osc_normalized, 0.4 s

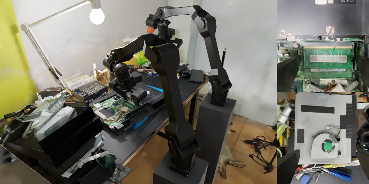R 365 -399 135, -5 -36 -93, -100 7 3, 79. L 327 44 49, -7 -29 -96, -97 23 0, 75. Camera -144 737 594, 45 -73 -51, -85 -53 0

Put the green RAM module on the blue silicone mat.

[0.000, 0.000, 0.000, 0.000, 0.000, 0.000, -0.85, -0.006, 0.002, -0.008, 0.000, 0.000, 0.000, -0.44]
